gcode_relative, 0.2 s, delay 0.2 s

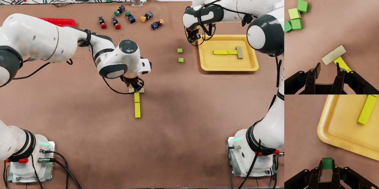R 611 -313 56, -1 -3 -100, -94 -33 2, 27. L 294 40 65, 1 0 -100, -58 -81 0, 44. Camera -179 -14 1016, 41 0 -91, -2 -100 -1

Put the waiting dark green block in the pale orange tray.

T1 G91 G1 X-10.7 Y-24.5 Z-0.2 A0.0 B0.1 C-4.7 S0.4
T2 G91 G1 X19.9 Y5.4 Z1.9 A0.2 B0.2 C-8.0 S44.0
